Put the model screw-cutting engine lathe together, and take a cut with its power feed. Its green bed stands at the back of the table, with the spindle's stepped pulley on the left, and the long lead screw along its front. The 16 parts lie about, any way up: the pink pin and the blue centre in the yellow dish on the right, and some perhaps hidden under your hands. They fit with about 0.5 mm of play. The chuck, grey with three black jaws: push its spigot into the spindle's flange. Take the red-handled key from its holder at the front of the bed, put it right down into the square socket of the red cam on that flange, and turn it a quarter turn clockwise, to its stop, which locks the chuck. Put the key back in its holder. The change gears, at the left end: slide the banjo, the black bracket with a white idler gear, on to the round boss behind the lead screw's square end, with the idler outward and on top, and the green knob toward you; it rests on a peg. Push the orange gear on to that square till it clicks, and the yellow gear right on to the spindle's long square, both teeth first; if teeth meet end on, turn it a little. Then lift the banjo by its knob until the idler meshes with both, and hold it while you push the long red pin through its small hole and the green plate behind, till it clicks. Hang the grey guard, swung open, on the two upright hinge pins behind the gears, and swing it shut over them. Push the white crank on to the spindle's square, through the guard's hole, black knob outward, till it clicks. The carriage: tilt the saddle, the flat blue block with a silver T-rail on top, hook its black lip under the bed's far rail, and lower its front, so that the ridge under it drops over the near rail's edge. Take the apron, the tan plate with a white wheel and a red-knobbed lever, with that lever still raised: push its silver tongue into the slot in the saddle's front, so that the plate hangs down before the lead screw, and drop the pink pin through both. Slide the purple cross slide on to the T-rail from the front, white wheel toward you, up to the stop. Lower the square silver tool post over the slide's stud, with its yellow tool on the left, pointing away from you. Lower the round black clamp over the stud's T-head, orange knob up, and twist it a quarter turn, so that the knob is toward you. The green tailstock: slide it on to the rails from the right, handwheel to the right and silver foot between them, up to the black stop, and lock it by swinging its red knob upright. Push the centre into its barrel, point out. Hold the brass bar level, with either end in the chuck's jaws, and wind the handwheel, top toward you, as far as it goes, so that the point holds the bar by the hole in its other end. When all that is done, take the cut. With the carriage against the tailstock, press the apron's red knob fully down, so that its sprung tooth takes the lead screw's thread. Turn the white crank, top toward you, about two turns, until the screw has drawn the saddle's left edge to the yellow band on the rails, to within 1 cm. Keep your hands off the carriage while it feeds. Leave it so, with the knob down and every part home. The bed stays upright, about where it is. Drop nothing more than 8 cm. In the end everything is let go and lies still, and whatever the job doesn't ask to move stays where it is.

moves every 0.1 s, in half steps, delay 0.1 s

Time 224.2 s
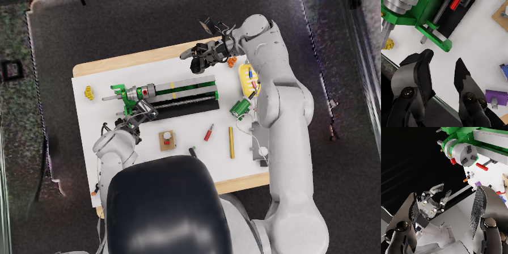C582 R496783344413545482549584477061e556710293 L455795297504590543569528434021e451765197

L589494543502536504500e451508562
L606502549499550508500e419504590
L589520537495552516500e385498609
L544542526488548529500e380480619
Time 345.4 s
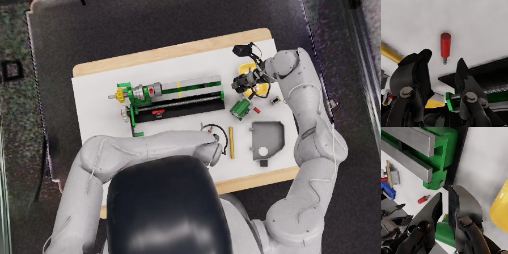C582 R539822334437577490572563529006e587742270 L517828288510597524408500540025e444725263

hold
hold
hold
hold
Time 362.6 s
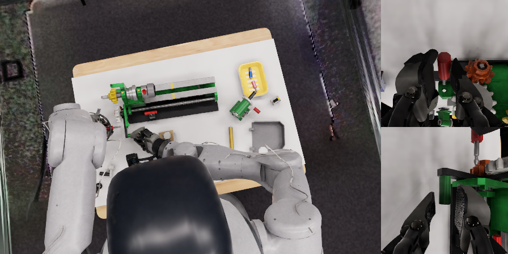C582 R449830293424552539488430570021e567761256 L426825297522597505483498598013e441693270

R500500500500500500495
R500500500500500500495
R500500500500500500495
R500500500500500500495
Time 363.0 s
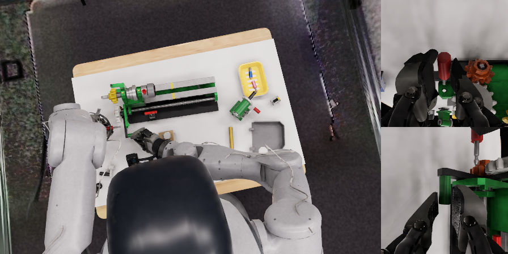C582 R449830293424552539488430570015e567761256 L426825297522597505483498598013e441693270

R500500500500500500495
R500500500500500500495
R500500500500500500495
R500500500500500500509
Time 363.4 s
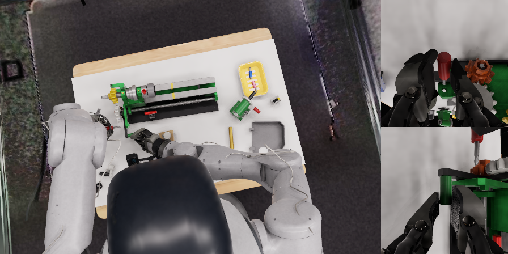C582 R449830293424552539488430570013e567761256 L426825297522597505483498598013e441693270

hold
hold
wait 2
R500494500492500499500
R500488500486500499500
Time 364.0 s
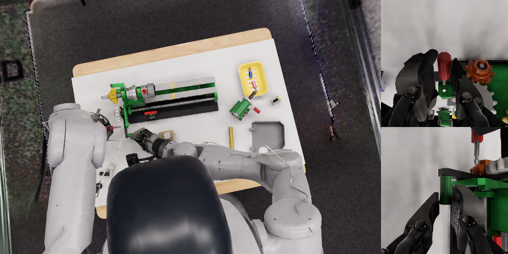C582 R449830293424552538488431571014e567760257 L426825297522597505483498598013e441693270

R500486502486500499500
R502486502486500499500
R502484504484500497500
R502488504490500497500
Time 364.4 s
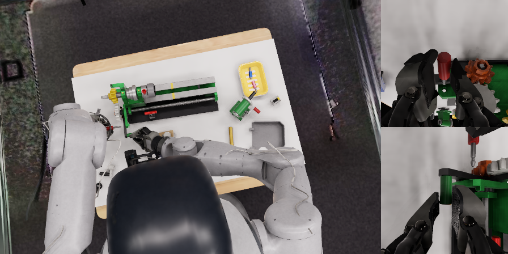C582 R449828293425557532487439578014e568759258 L426825297522597505483498598013e441693270

R502488504490500499500
R502488504486500499500
R502486504486500497500
R502486504488500497500
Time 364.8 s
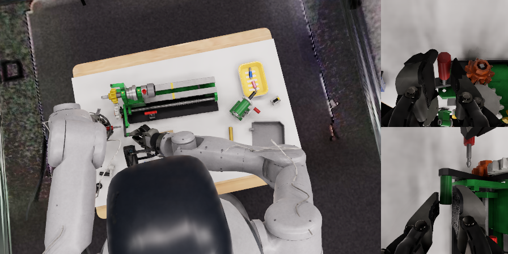C582 R449826293425561526486447584014e568758260 L426825297522597505483498598013e441693270

R502488504488500499500
R502490504488500499500
R502490504490500499500
R500490504490500497500
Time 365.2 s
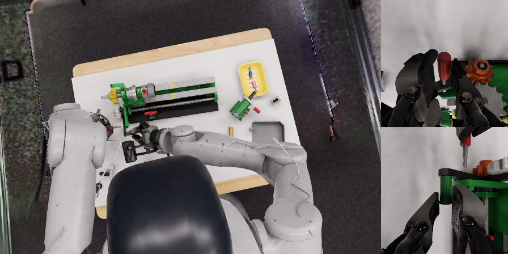C582 R449824294426564520486455588014e568758261 L426825297522597505483498598013e441693270

R500492504494500498500
R500494502
hold
hold
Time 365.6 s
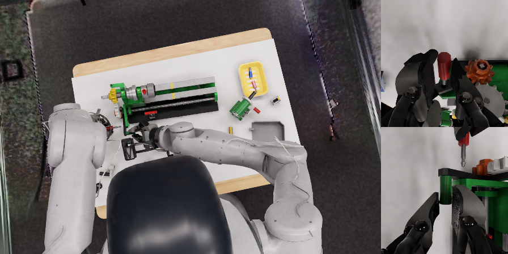C582 R449823294427566518485459590014e568757262 L426825297522597505483498598013e441693270

hold
hold
hold
hold
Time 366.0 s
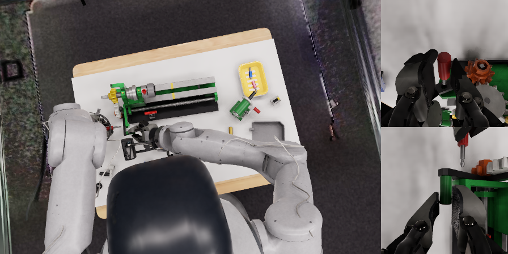C582 R449823294427566518485459590014e568757262 L426825297522597505483498598013e441693270

hold
hold
R500498502496500500500
R500496502494500500500
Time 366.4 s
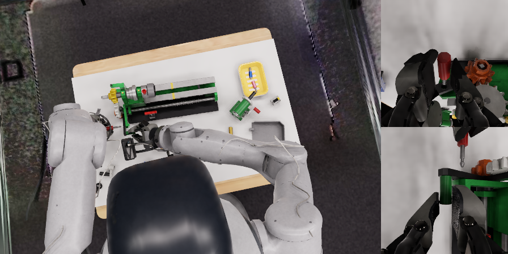C582 R449822294427566518485459590014e568757262 L426825297522597505483498598013e441693270

hold
hold
hold
hold
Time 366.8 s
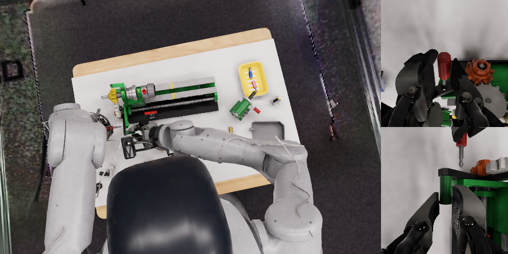C582 R449822294427566517485461591014e568757262 L426825297522597505483498598013e441693270

L504498500500500498490
L506498500502500496490
L508498501
L508498499
L510498503
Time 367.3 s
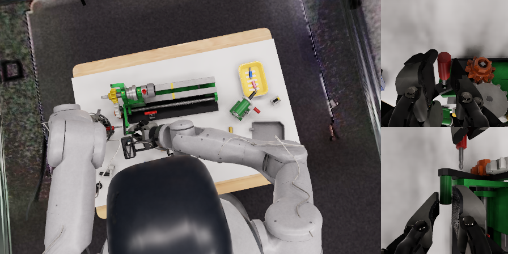C582 R449822294427566517485461591014e568757262 L428825297523597506483498598013e441693270

L510498503
L508498503
L508498503
L510500501
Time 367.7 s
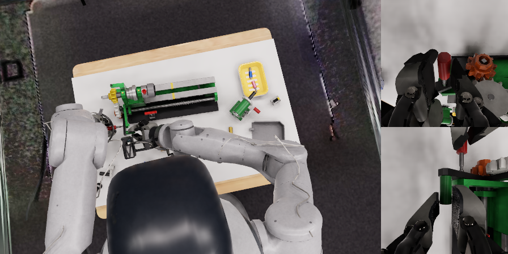C582 R449822294427566517485461591014e568757262 L429825298523597506483498598013e442692270

L510498501
L512498501
L512500501
L510500501
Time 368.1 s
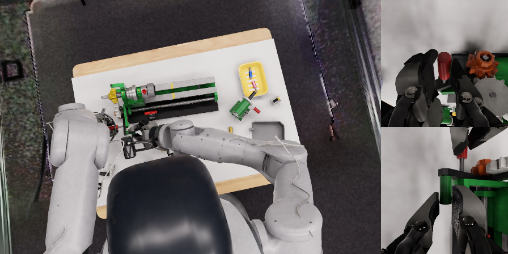C582 R449822294427566516485461591014e568757262 L431825298523597506483498598013e443692270

L510498501
L512498501
L514498501
L516500501
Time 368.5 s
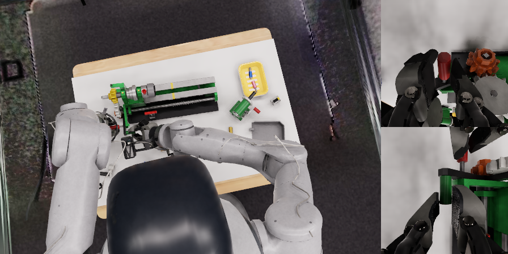C582 R449822294427566516485461591014e568757262 L432825298523597506483498598013e444692270

L518500501
L510500501
L508500501
L510500501
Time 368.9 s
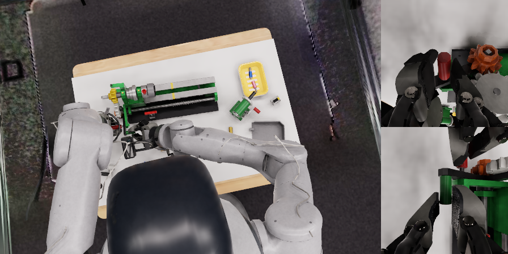C582 R449822294427566516485461591014e568757262 L434825298523597506483498598013e444692270

L514500503
L516498503e492496501
L518498503e490496501
L518500503
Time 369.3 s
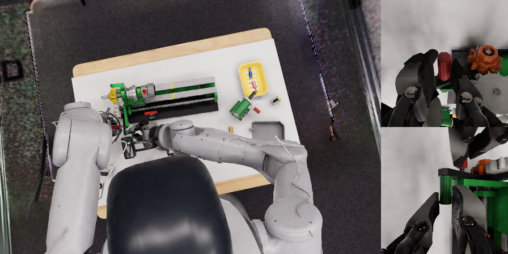C582 R449822294427566517485461591014e568757262 L435825298522597506483498598013e444691270

L506500500
L504498500
L504498500
L506500500
L506500500
L504498500
L504498500
L504500500
L506500500
L506498500
L504498500
L504500500
L504500500
L506498500
L506498500
L504500500
L504500500
L506500500
L506500500
L504498500
L504498500
L506500500
L506500500
L504500500
R500500500500500500514 L504500500500500498514
R500500500500500500508 L506500500500500498508
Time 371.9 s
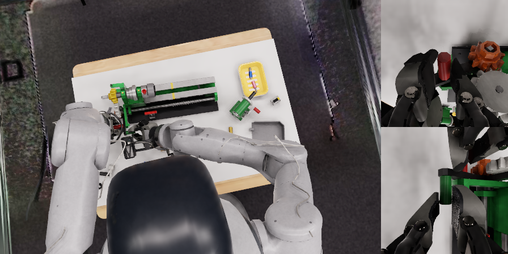C582 R449822294427566516485461591016e568757262 L436825299523597506483498598013e444691270

L504500500500500498505
hold
hold
hold
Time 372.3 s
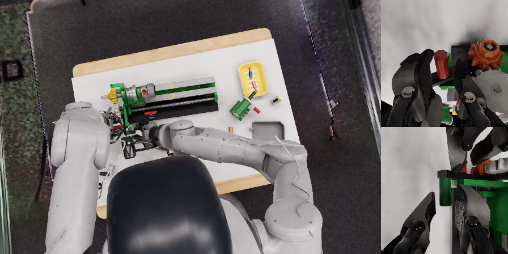C582 R449822294427566516485461591022e569757262 L436825299523597507483498598020e443691270

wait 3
R516484495 L500488498
R535470493 L496478498
R557474489500508502500 L492470499
R570486482498516504500 L488468503
R577502470496522506500 L488472503
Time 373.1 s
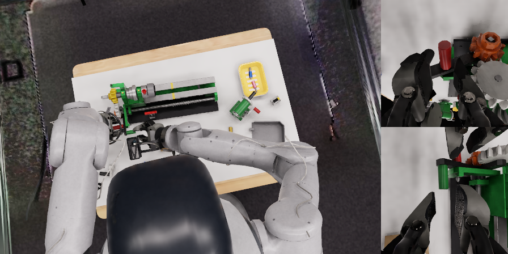C582 R456816293426565520489460591022e577755260 L436821298525597506483498598020e444688270

R577510470495526508500 L488474501
R565516471496522506500 L488478501
R565514471496522506500 L490488503
R568510473497524508500 L492494503
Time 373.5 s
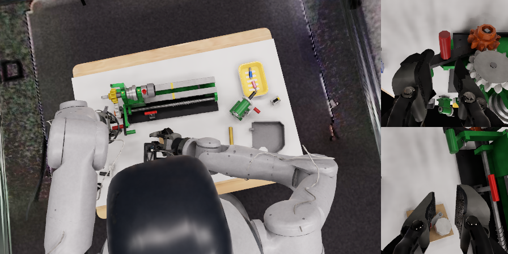C582 R469817288427561531508462592022e589755251 L436817298525597506483498598020e444684269

R563514471496520506500 L492496501
R565514471496522504500 L492496501
R569510471498526506500 L492498501
R563512469496522506500 L492498503
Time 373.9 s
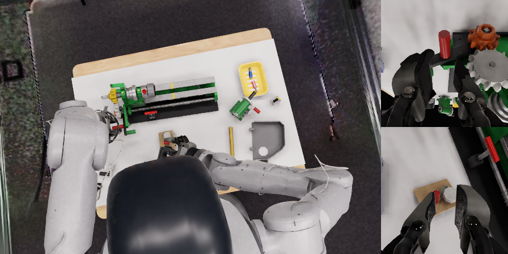C582 R482818284430557543526464590022e598752243 L436816298525597506483498598020e444684269

R563514469496520506500 L492498503
R569512471495524508500 L492498501
R563514471496522506500 L492498501
R563514471496522504500 L492498503
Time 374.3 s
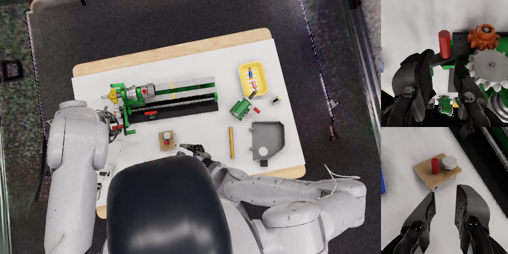C582 R494819279435554554543468584022e605749236 L436816298525597506483498598020e444684269

R567510471496524506500 L492498503
R561512471496522506500 L492498501
R561512471496522506500e519482457 L492498501
R567512469495524508500 L492498501e490494499
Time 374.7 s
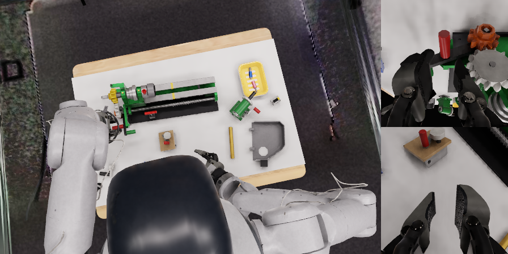C582 R506820275442552563559472576022e610745229 L436816298525597506483498598020e444684269

R563514469496522506500 L492498501e490494499
R565514469496522504500 L494496504
R569512471496526506500 L494496504
R563514471496522504500 L494498504
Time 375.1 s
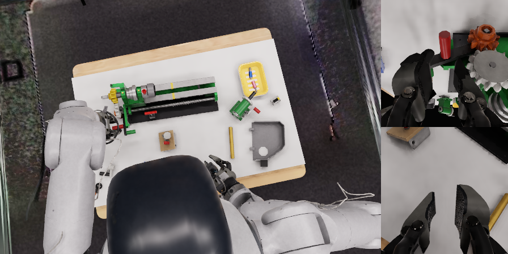C582 R518821270451550572573478565022e613742222 L435816298525597506483498598020e443683269

R563514471496520504500e510482447 L496500502
R569512471496524506500e509478439
R565514469496524506500
R561512467496524506500
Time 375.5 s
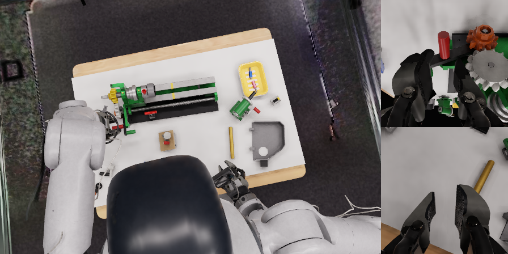C582 R530822266461549578584483552022e615738213 L435816298524597506483498598020e443683269

R567512469495526508500
R561512471496522506500
R561512471496522506500e497480444
R567510469497526508500e493478437
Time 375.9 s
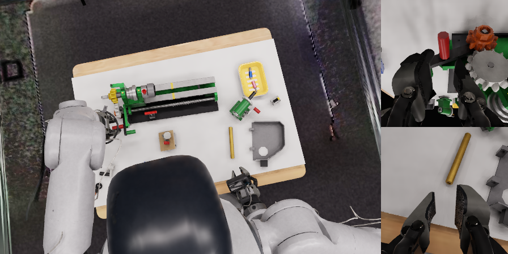C582 R542823261472548583592489537022e615735205 L435816298524597506483498598020e443683269

R565512469496524504500
R561512469496522504500
R567508471497526508500
R561510471496524506500
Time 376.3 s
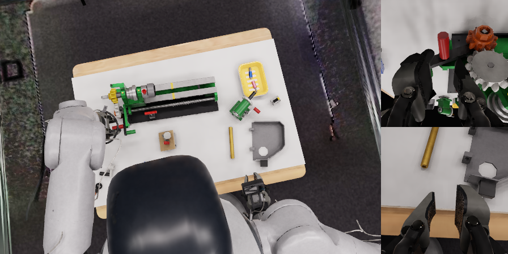C582 R555825256485548586598494521022e614731196 L435816298524597506483498598020e443683269

R554508474496520504500e491480461
R548506478498518506500e491482463
R546508478498516504500
R535506483498514502500
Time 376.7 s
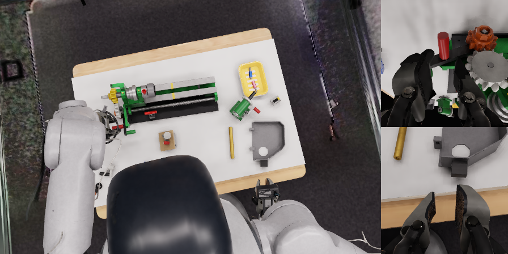C582 R565826252495550587600499507022e613728190 L435816298524597506483498598020e443683269

R527504488498510502500
R514506499
R507510507
R503510512
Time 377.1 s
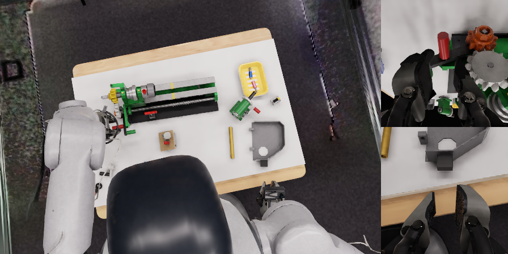C582 R569827251499551586600501501022e612727188 L435816298524597506483498598020e443683269

R503508512
R501508512
R501510512
R501506510
